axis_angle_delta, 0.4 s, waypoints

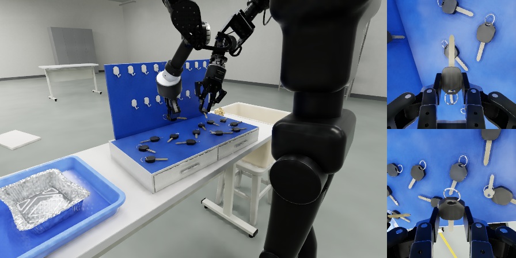R 337 10 185, 4 38 -92, -44 -82 -36, 32. L 355 164 188, 37 -36 -85, -80 34 -49, 29. Camera -186 624 410, 64 -67 -36, -72 -69 0

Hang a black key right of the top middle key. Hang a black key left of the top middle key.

right position: 5.8 -1.5 5.0; rotation: -0.03 -0.73 0.69 21.3; gripper: 1.8
left position: 5.4 -3.1 5.0; rotation: 0.44 -0.52 -0.74 27.1; gripper: 1.6
